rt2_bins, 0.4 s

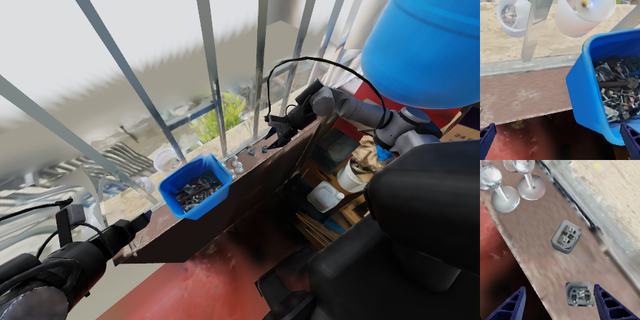R 499 -104 96, 26 59 -77, 90 -43 -2, 56. L 391 448 244, 59 -28 -76, -7 -95 29, 103. Camera 157 239 733, 44 -26 -86, -51 -86 -1

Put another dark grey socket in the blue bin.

0 130 116 117 127 127 133 117 128 128 128 128 128 128 0
